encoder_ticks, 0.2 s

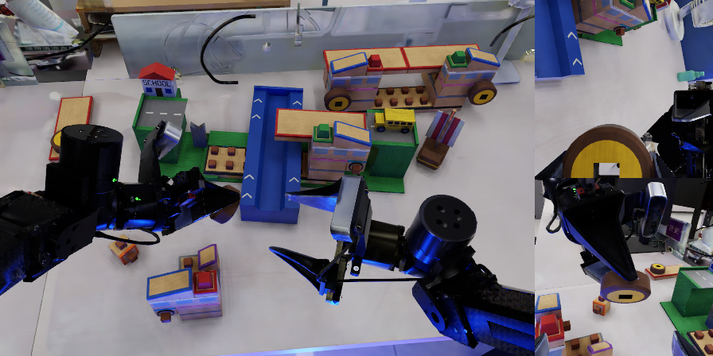R joints 24 83 28 55 -49 -8, 277 -39 195, 28 96 -2, 96 -28 10, 71. L joints -24 80 54 -9 38 -41, 314 49 184, 32 -82 -47, -20 -54 82, 51. Camera -2 0 710, 56 -2 -83, -2 -100 1
2319,2989,2364,2669,1486,1957,71,1774,2959,2658,1946,2481,1581,51

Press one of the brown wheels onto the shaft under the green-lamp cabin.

2319,2989,2364,2670,1486,1958,72,1721,2940,2615,2055,2486,1487,11
